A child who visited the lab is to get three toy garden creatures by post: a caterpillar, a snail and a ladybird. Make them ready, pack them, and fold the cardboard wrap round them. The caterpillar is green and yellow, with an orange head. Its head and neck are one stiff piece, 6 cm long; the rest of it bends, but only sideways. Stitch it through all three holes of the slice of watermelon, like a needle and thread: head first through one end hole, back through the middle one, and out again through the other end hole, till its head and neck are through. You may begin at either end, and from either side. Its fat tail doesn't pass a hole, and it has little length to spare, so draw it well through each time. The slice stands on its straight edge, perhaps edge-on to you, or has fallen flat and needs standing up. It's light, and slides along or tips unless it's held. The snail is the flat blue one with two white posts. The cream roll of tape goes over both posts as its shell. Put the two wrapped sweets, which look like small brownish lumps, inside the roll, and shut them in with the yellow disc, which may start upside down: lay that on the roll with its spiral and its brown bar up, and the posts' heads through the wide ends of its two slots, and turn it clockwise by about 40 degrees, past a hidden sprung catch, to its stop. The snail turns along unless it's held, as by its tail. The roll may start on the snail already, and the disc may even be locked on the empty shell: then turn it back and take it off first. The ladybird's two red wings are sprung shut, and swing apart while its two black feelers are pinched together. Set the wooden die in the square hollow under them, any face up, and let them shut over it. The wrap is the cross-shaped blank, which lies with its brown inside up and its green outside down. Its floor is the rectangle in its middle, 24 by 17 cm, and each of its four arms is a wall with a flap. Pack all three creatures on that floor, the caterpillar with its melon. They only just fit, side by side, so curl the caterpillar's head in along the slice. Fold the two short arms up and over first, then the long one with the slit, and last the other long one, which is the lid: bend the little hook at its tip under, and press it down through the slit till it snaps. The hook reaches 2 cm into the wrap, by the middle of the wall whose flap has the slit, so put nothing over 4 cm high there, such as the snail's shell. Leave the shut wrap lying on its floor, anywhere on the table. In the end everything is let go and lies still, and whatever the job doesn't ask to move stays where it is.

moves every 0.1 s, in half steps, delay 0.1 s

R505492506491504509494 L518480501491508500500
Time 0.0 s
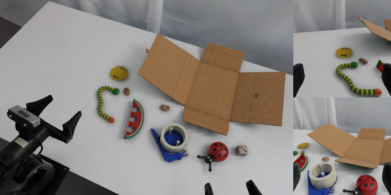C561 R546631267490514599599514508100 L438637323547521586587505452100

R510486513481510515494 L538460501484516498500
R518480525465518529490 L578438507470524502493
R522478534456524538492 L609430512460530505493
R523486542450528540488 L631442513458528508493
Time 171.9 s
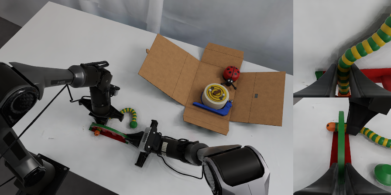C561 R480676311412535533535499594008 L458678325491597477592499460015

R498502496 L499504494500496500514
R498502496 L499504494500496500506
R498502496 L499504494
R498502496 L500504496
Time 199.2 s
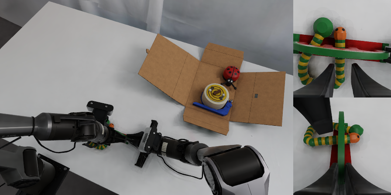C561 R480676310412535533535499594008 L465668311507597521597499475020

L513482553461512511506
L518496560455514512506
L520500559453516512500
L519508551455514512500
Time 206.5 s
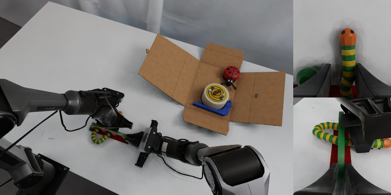C561 R480676310412535533535499594008 L468679325508597521594500467029

L503500503505502498500
hold
hold
hold
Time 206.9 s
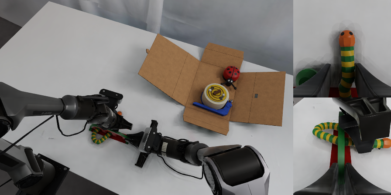C561 R480676310412535533535499594008 L468679325509597523594499467029

L503502501502504499492
L503502501502504499492
L502500499500502500485
L500500500500502500486
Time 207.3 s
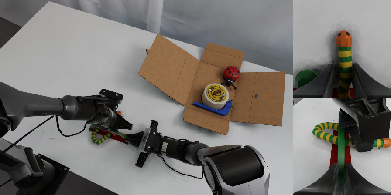C561 R480676310412535533535499594008 L469679326509597523594499466019

L500500500500502500489
L500500500500502500490
L500502500500500500494
L500502500500500500494
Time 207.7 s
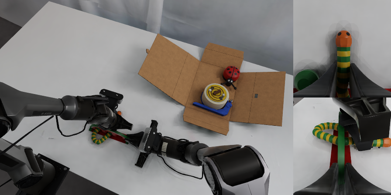C561 R480676310412535533535499594008 L469679326510597523594499466015

L500500500500500500494
hold
L511496530499508503490
L523492560499514503490
L529492570501532502490
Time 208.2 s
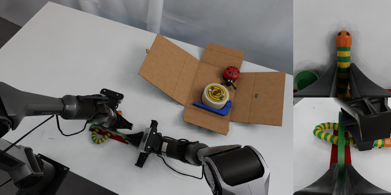C561 R480676310412535533535499594008 L470679327510597523593499464015

L529494564501544502490
L524498548501556502490
L524498539501562502490
L522498534501566502490
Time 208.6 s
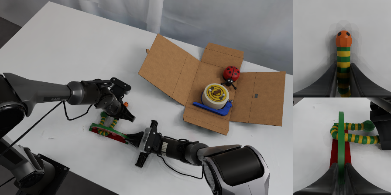C561 R480676310412535533535499594008 L473679336514597520582500442015

L522498530502566499490
L515500519502566499490
L510500508501566502490
L507500501501568502490
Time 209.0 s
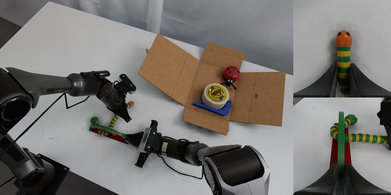C561 R480676310412535533535499594008 L476679339521597513555500416015

L505502496501568502490
L504502494500568500490
L501502493500566500490
L500502491500566500490
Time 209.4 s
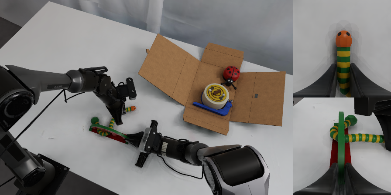C561 R480676310412535533535499594008 L476679338524597504515501401015

L500502491500566500490
L501502488498566501490
L501500488498566501490
L501500493498546501490
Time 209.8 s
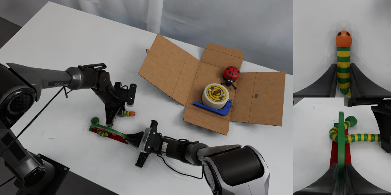C561 R480676310412535533535499594008 L476679335523597496477501403015

L502502499497524499490
L502502504497506499490
L502502504
L502502504
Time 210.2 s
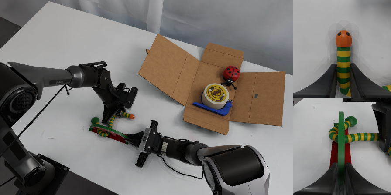C561 R480676310412535533535499594008 L476679335523597493468501405015

L502502504
L502502504497500499514
L502502504497500499512
L502502504498502501508
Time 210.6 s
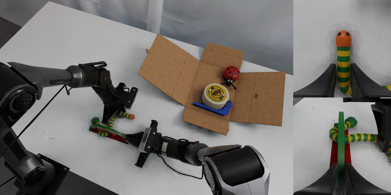C561 R480676310412535533535499594008 L475679335523597493468501405021

L503500503
L503500503
hold
L497476503494490501500
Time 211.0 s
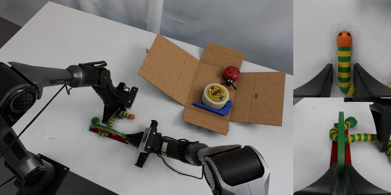C561 R480676310412535533535499594008 L476679335523597493468501405025

L494452505492478501500
L494456505486452504500
L496470506485432505500
L498486505482420504500
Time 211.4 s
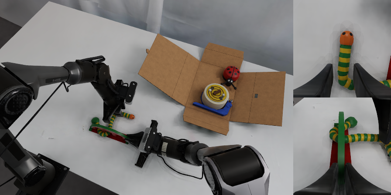C561 R480676310412535533535499594008 L475674335523597491483495402025

L498490505480416505500
L499490507480414505500
L500492504480412505500
L501492506480412505500
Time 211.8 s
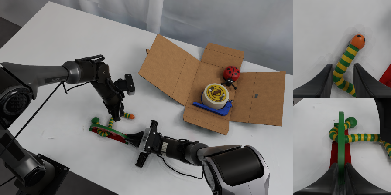C561 R480676310412535533535499594008 L475674335523597491529484406025

L501492506480414505500
L501492506480414505500
L501492506480414505500
L501492506480412505505
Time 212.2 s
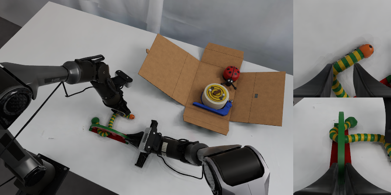C561 R480676310412535533535499594008 L475674335523597491570477433025

L501490506480412505505
L502490505480412505500
L502490505480414505500
L502490505480414505500
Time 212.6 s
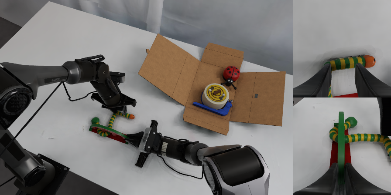C561 R480676310412535533535499594008 L474674335523597491596476483030

L502492505480414505500
L502492505482414504500
L502492505482414504500
L502492505480412505500
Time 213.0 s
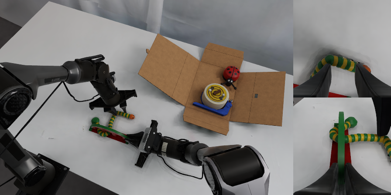C561 R480676310412535533535499594008 L474674335523597491593481532030

L502492504480412505500
L504492505480412505500
L504490505480414505500
L504494505480414505500
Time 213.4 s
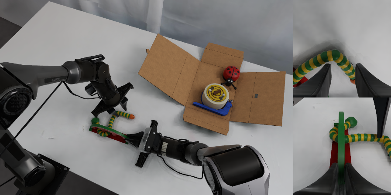C561 R480676310412535533535499594008 L474674335523597492567491574030

L505496502480414505500
L511520500487440501500
L515546500494468501500
L511542500497488499500
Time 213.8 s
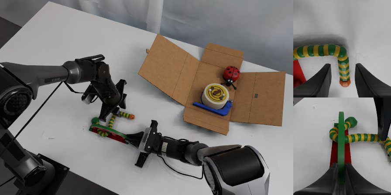C561 R480676310412535533535499594008 L475675335523597492537499593030

L505528498
L503510497
L501506497
L500506496
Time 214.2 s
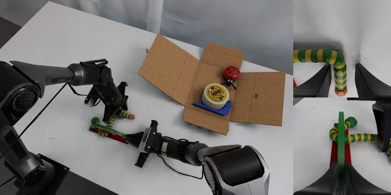C561 R480676310412535533535499594008 L476679335524597493534499594030

L500506496
L500506496
L500506496
L500506496
L498506496
L499504498
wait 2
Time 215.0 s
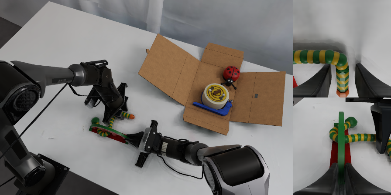C561 R480676310412535533535499594008 L476679334523597492534500594030

hold
L500500500502500499492
L500500500500500500492
L500500500500500500485
L500498500500500500486
L501498502502500499489
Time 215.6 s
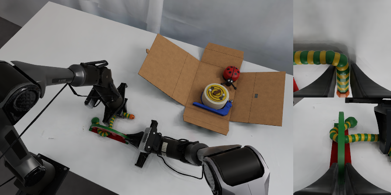C561 R480676310412535533535499594008 L476679334523597492534500594015

L501498502502500499490
L501500502500500500494
L500500500500500500494
L500498500500500500494
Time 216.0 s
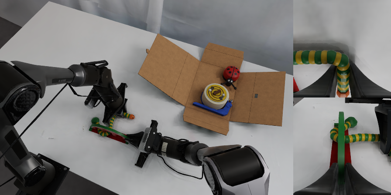C561 R480676310412535533535499594008 L476679334523597492534500594015

hold
L498498496500516500490
L499496492500530500490
L498494490500542500490
L498492490501546502490
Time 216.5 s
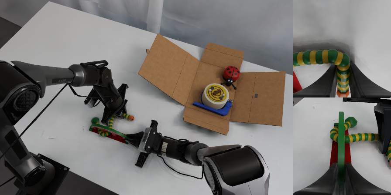C561 R480676310412535533535499594008 L476679333523597489544500590015

L498492490501548502490
L498492490503548501490
L496492491503550501490
L496492491503550501490
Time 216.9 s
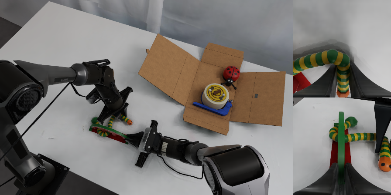C561 R480676310412535533535499594008 L475679330519597484565500576015

L495494494501550502490
L495494494501550502490
L494494496501548502490
L494494496503548501490
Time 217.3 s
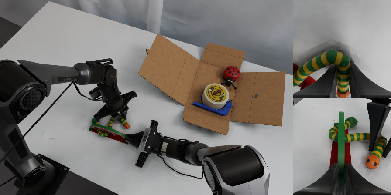C561 R480676310412535533535499594008 L475679329515597479581500559015

L493492499503548501490
L493492499503550501490
L493494499503550501490
L493494499501550502490
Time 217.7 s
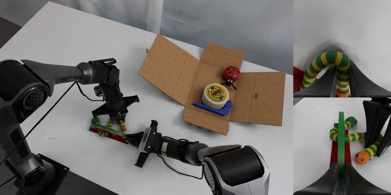C561 R480676310412535533535499594008 L474679327509597476595499533015

L494494501501534502490
L495494504503518501490
L497494508503508501490
L499494507
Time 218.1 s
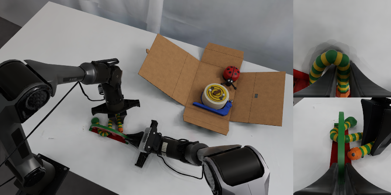C561 R480676310412535533535499594008 L473679327506597475598499520015

L499494507
L500494509
L500494509
L500494509
L499494507
L500494509
L501494506
L500494504
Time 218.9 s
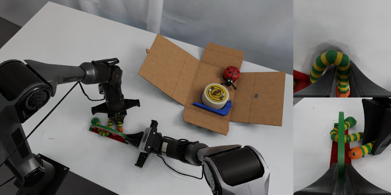C561 R480676310412535533535499594008 L473679327505597475598499519015

L499494503
L499496503
L499496503
L499494503
L499496503
L499496503
L499496503
L499496503
L499494503
L500496500500506500490
L503496497500510500490
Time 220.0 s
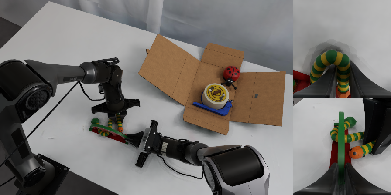C561 R480676310412535533535499594008 L473679327505597475598500518015

L506496489500516500490
L506498484500522500490
L508498479500530500490
L508498474500536500490
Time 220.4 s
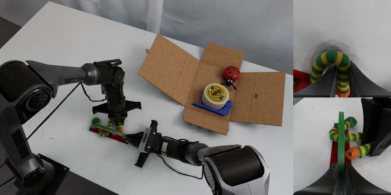C561 R480676310412535533535499594008 L474679325503597475600499509015

L507498473500538500490
L506498473500540500490
L505498476501536502490
L501498478501532502490
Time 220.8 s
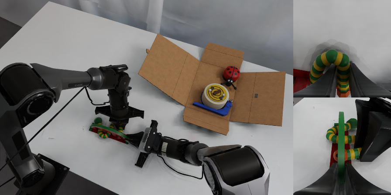C561 R480676310412535533535499594008 L475679321498597475599499487015

L500498480501526502490
L499498487500518500490
L498498486500516500490
L497500484500516500490
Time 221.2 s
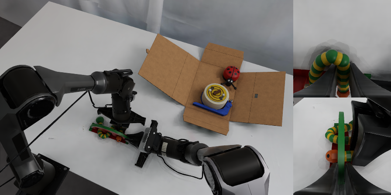C561 R480676310412535533535499594008 L476679319494597476596499474015

L495500480500518500490
L493500485501512502490
L494500492
L493498494500502500514
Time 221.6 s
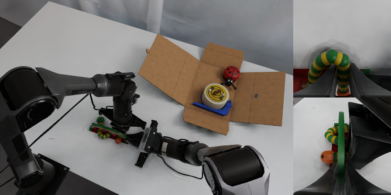C561 R480676310412535533535499594008 L476679317492597476594499466014

L494498496500500500506
L494498496
L494498496
L494498496
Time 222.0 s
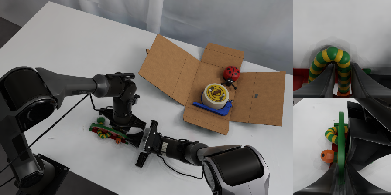C561 R480676310412535533535499594008 L476679316492597476594499465020

L495498498
L497498499
L497496499
L497496499
L497498499
L497498499
L497496499
L497496499
L497498497
L497498499
L497496499
L497496499
L497498499
L497498499
L497496499
L499456507503498497500
L500416515507498490500
L498412505514498483500
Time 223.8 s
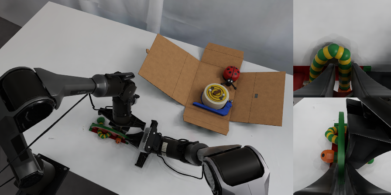C561 R480676310412535533535499594008 L476674316493597477594498465020

L496428495521496478500
L486462480527494472506
L483486472530492469506
L486498469535490465506
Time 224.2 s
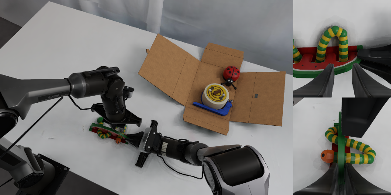C561 R480676310412535533535499594008 L474666314504599487593491465024

L486498469536490462500
L490500472536488462500
L492502477534488463500
L504532489523492472500
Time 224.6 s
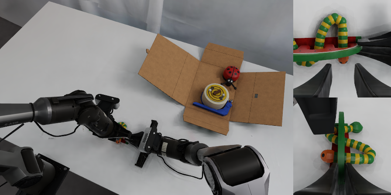C561 R480676310412535533535499594008 L471666308525596509592479466028

L515562500513494481500
L520564506507498490500
L519560507504498494500
L511534506
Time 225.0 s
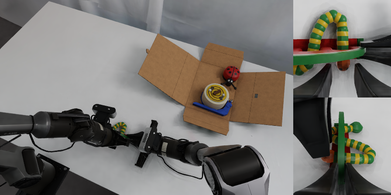C561 R480676310412535533535499594008 L473676308531594514591476466028

L506516504
L503506501
L500504500
L500504500
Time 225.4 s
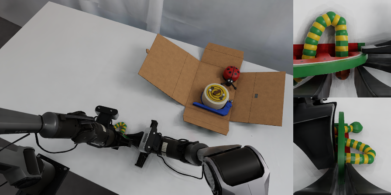C561 R480676310412535533535499594008 L474678308532594515590475465028

L498504501
L498504501
hold
L497504499
L497504499
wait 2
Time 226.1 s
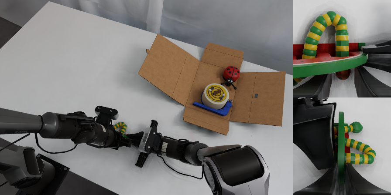C561 R480676310412535533535499594008 L474678308532594515590475465028

hold
L500502500500498500492
L500502500500498500492
L500500500500498500485
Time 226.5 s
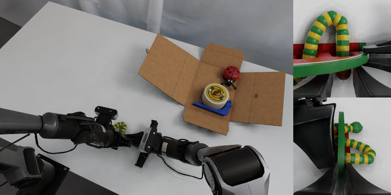C561 R480676310412535533535499594008 L474678308532594515591475466023

L500500500500500500487
L500500500500500500488
L500500500500502500492
L500500500500500500492
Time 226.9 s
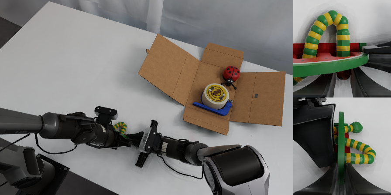C561 R480676310412535533535499594008 L474678308532594515591474467018

L500500500500500500492
hold
L490498478500504500490
L481496454500508500490
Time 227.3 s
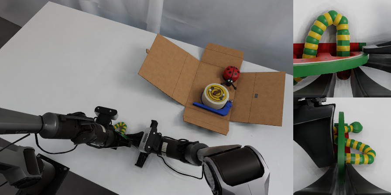C561 R480676310412535533535499594008 L474678308532593515591474466018

L471496441501512502490
L467496440501516502490
L464498455501528502490
L458498466501540502490
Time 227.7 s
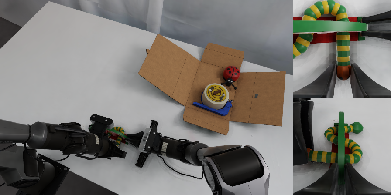C561 R480676310412535533535499594008 L470678299533593513588474460018

L457498478501548502490
L456500485501550502490
L459500492501550502490
L463500495499552503490
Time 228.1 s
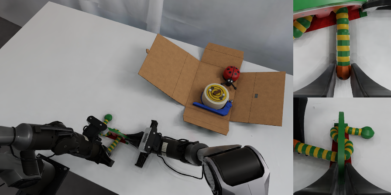C561 R480676310412535533535499594008 L463677297535593506576475440018

L464498499499552503490
L465498500498554501490
L466498502496554502490
L469498503494556501490
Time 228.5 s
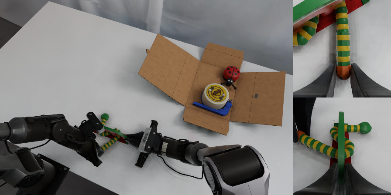C561 R480676310412535533535499594008 L457678299535594498557478421018

L473498508494554501490
L477498513496554500490
L478498514496554500490
L476498515496556502490
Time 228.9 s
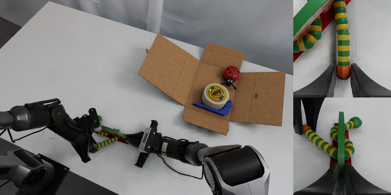C561 R480676310412535533535499594008 L453677303532594487531477408018

L478498514496556502490
L478498514496556502490
L482498515495554502490
L484498518495554502490
